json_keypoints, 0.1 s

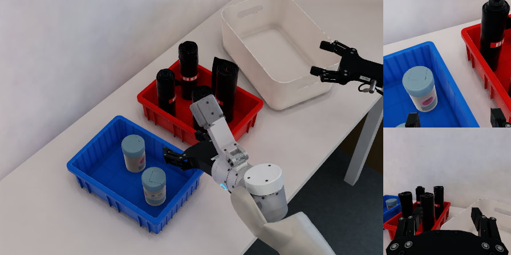R 545 -147 202, 94 34 3, 34 -94 1, 72. L 629 189 157, 87 -19 -45, -23 -97 -4, 68. Camera 161 683 1048, 42 -47 -78, -74 -67 0
{"right": {"points": [432.2, -188.1, 197.9, 529.4, -104.0, 201.3, 560.7, -190.9, 202.6]}, "left": {"points": [524.8, 211.8, 211.5, 619.1, 146.6, 155.2, 639.5, 231.8, 159.0]}}

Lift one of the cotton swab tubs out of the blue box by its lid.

{"left": {"points": [546.6, 219.8, 217.3, 639.9, 158.8, 155.4, 656.7, 243.2, 157.4]}}
